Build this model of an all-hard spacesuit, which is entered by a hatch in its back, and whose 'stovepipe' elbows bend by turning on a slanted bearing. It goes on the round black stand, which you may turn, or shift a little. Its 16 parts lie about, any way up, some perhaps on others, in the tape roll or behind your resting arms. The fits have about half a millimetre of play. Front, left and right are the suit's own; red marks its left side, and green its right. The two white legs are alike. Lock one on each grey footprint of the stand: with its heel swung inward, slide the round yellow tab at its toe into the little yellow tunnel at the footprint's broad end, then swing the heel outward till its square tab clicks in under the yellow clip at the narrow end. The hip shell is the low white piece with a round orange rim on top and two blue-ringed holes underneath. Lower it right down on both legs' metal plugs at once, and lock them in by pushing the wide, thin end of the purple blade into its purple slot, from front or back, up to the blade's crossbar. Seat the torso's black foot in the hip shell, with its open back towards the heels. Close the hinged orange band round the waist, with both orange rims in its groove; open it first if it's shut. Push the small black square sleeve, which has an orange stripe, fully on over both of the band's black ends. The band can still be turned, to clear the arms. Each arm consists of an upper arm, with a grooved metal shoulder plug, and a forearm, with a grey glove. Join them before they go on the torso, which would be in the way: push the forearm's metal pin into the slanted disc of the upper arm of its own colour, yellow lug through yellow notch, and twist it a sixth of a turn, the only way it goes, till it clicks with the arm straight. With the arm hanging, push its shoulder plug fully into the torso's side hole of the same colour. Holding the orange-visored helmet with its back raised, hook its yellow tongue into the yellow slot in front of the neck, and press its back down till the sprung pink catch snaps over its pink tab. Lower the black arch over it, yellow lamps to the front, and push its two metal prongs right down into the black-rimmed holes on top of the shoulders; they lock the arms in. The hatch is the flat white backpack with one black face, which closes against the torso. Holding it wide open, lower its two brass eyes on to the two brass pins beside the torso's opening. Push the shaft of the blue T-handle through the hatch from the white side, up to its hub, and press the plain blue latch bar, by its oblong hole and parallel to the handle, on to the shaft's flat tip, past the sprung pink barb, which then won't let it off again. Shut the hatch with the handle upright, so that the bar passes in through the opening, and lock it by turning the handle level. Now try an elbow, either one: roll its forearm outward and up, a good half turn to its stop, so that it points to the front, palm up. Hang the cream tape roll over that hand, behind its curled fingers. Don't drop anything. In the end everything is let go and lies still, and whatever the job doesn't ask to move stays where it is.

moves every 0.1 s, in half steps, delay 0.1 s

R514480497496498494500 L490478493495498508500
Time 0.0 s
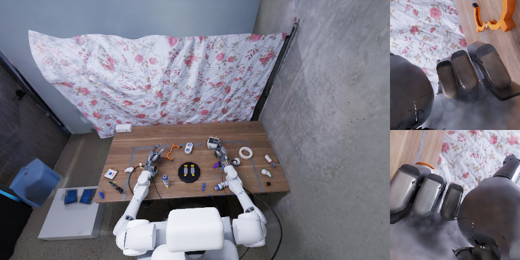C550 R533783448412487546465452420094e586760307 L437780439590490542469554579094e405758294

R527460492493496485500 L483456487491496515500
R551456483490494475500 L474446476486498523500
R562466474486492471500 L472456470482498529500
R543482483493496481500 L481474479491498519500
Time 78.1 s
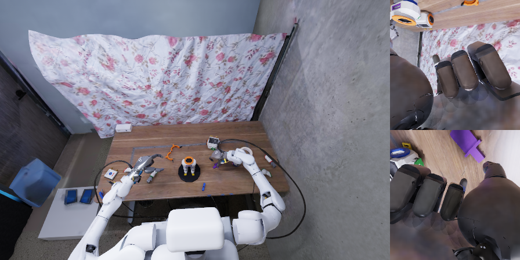C550 R540800417511599506557499418038e604739321 L443752389561576525484481597070e380730257

R496524504502496496500
R494526500502496498500
R496522502502496498500
R496518500500496498500
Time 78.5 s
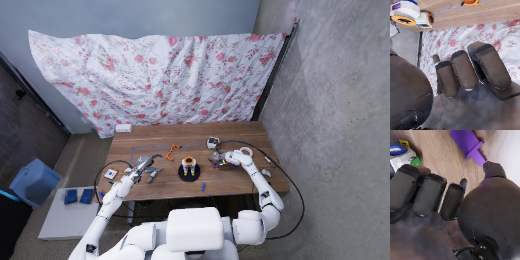C550 R540804419513599509559499420038e603740321 L443752389561575525484481597070e380730257

R496518500
R496514502502498498500
R498514502
R494514500502498498500
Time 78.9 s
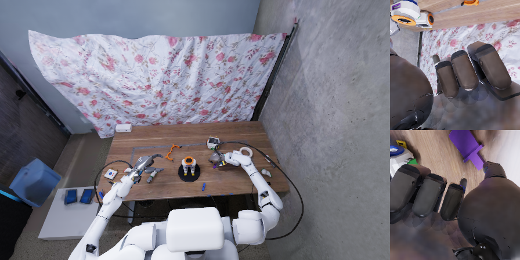C550 R540807419515598510561499420038e603741322 L443752389561575525484481597070e380730257

R496510498
R494504498
R494502498
R494500498
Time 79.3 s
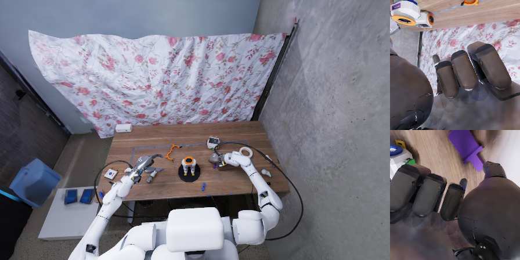C550 R540808419516598511561499421038e602741322 L443752389561575525484481597070e380730257

R496500498
R496502498
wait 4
R502516500500498500500
R504530500500496500500
R506532498498496500500
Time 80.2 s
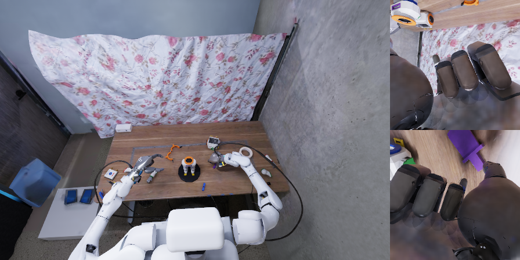C550 R540811419516598511562499422038e602741322 L443752389561575525484481597070e380730257

R506524500
R504520502
R504518502
R502514500
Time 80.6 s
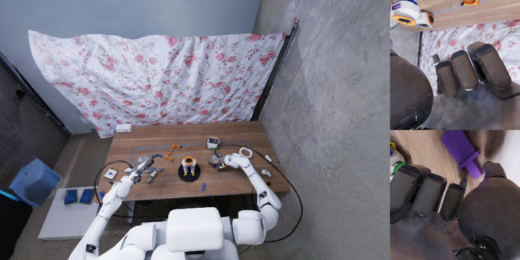C550 R541816419515598511563499422038e601742322 L443752389561575525484481597070e380730257

R502512502
R502512502
R500510500500500500485
R498508498500500500485
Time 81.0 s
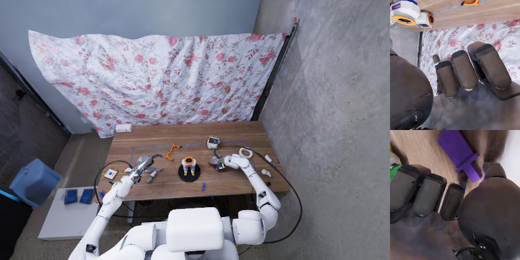C550 R541818419515598511563499422028e600742322 L443752389561575525484481597070e380730257

R498508498500500500486
R498506496500500500491
R500504498500500500485
R502502498500500500488
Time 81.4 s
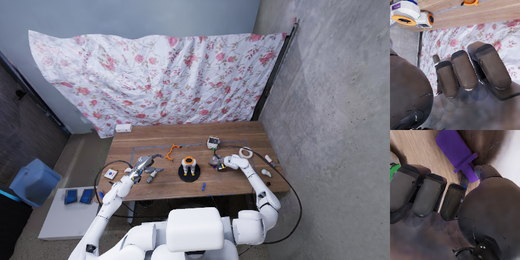C550 R540818419515598512563500422014e600743322 L443752389561575525484481597070e380730257

R502502498500500500488
R502502498498500498488
R502502498
hold
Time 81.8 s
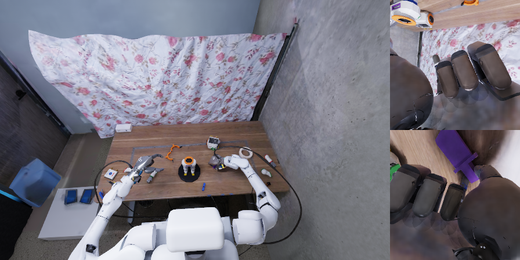C550 R541818419515598511563499422014e600743322 L443752389561575525484481597070e380730257

hold
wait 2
R498476496500498500490
R497448492498498500490
R488424477496492504490
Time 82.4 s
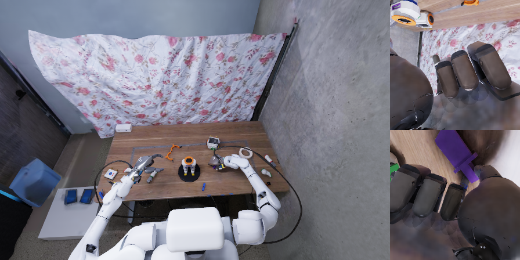C550 R540815417516598509564497423014e601742322 L443752389561575525484481597070e380730257

R482416465494486504490
R479434456494482502490
R475450454494482502490
R475462452492482501490
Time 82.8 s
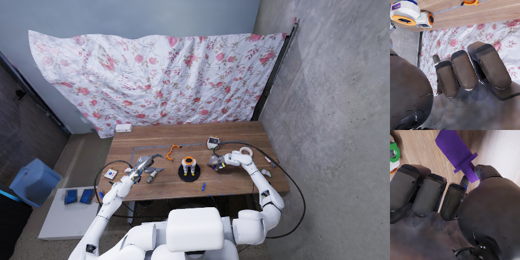C550 R535803407513599504572493431014e604738323 L443752389561575525484481597070e380730257

R469462456494480500490
R463460457496478500490
R459460461496478500490
R452464467498476498490
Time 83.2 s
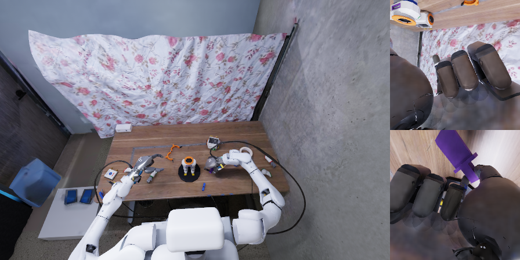C550 R529797396513599500581489443014e604737325 L443752389561575525484481597070e380730257

R442466468502474500490
R440468470502476500490
R440474468502476500490
R434476467504476500490
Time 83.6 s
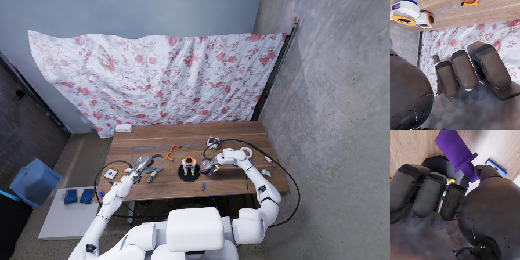C550 R517792389514599502590488459014e599736330 L443752389561575525484481597071e380730257

R434478467506476500490
R434476465506476500490
R434476463508474501490
R438476464508476503490e482492523
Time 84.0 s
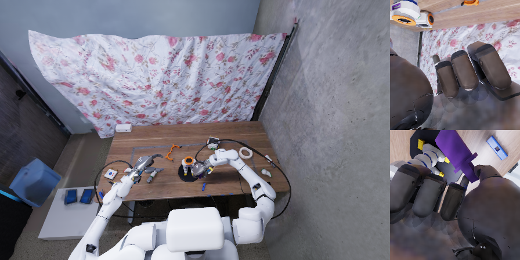C550 R507789382514599508595488472014e595737334 L443752389561575525484481597071e380730257

R440474464510476505490e487490521
R444474466512476505490
R448476468510478505490
R453476479509480511490
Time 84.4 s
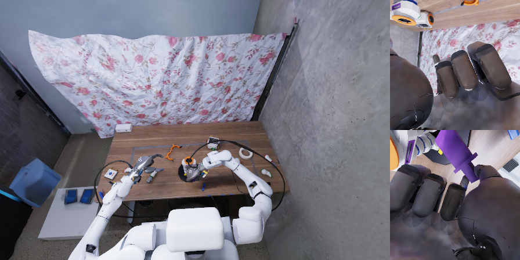C550 R495785375509598517599493489014e591737337 L443752389561575525484481597071e380730257

R461476489511482513490
R466478494509486513490
R476484494505490508490e502492506
R488492505502496506490e505484508
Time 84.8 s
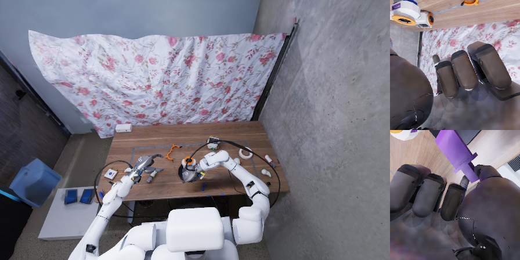C550 R489783373501598522600500498014e589737338 L443752389561575525484481597071e380730257

R499496518502498504490
R501496522
R499496520500500504490
R495494518502498506490
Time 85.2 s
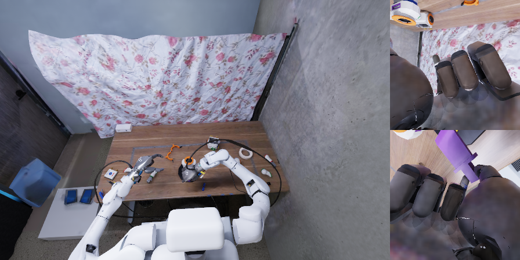C550 R489783376499597522600501499014e589735340 L443752389561575525484481597071e380730257

R497494518e509482509
R497494512500500504490e511476511
R503496510
R502496506
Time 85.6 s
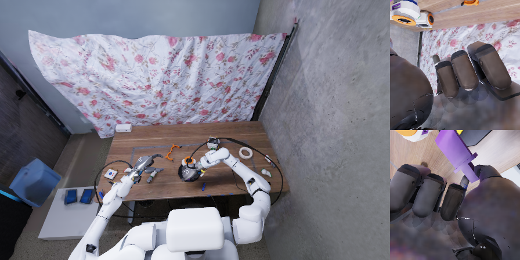C550 R489783378497597523600503500014e590734341 L443752389561575525484481597071e380730257

R498494504
R498494504
R500496502
hold
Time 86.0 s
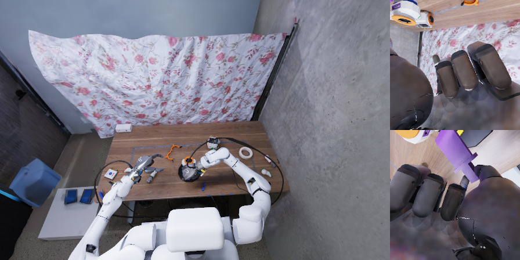C550 R489783379496597523600504499014e590733341 L443752389561575525484481597071e380730257

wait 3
R500496506
R499494512500498502490
R499496510
R500500506e503484508
Re506486506
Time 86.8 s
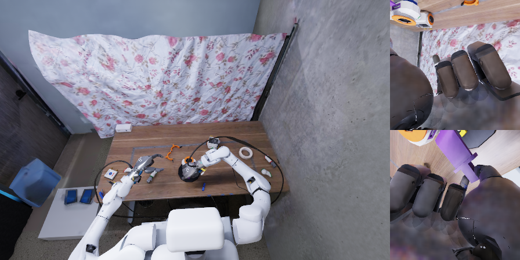C550 R488782380495597522600506500014e590732342 L443752389561575525484481597071e380730257

R504504500
hold
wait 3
R502502504
R501502508500498498490
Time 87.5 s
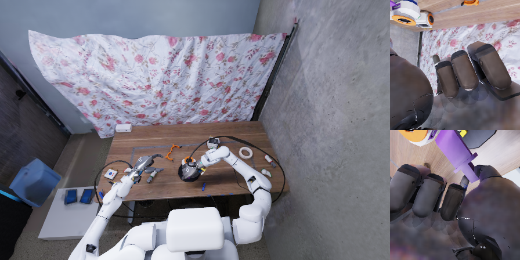C550 R489782381495597523600505500014e590730343 L443752389561575525484481597071e380730257

R501500512
R499498514e501476514
R499500512e505474512
R505500512
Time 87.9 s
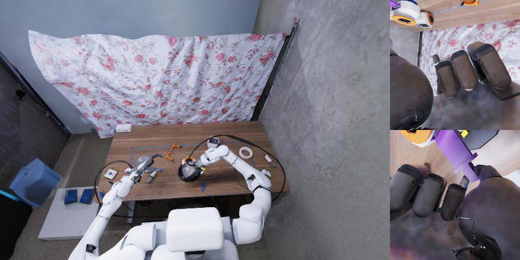C550 R489782382495597523600504501014e590728344 L443752389561575525484481597071e380730257

R503500510
R501500510
R501500512
R499498516e501476514
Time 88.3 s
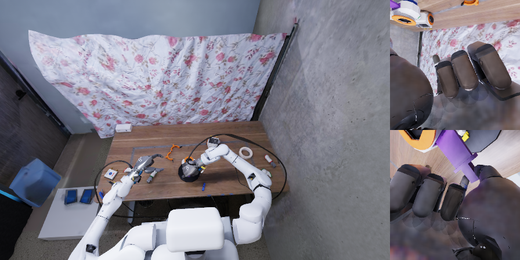C550 R489782384496597523600504501014e590726346 L443752389561575525484481597071e380730257

R501500514e505472514
R505500516
R505500516
R501500514
